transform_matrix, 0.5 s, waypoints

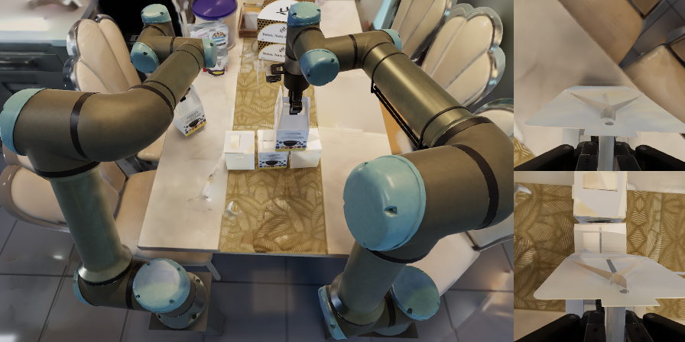R 514 -32 244, -1 0 -100, 100 6 -1, 11. L 659 362 159, 0 0 -100, 70 71 0, 10. Camera -146 49 942, 53 3 -85, 3 -100 -2
right matrix: -0.058 0.998 -0.006 0.514 0.998 0.058 0.003 -0.032 0.003 -0.005 -1.000 0.244; gripper: 0.011
left matrix: -0.711 0.703 -0.003 0.659 0.703 0.711 -0.001 0.362 0.002 -0.003 -1.000 0.159; gripper: 0.010

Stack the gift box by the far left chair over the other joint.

right matrix: -0.056 0.998 -0.008 0.512 0.998 0.056 0.003 -0.030 0.003 -0.008 -1.000 0.242; gripper: 0.020
left gripper: 0.011
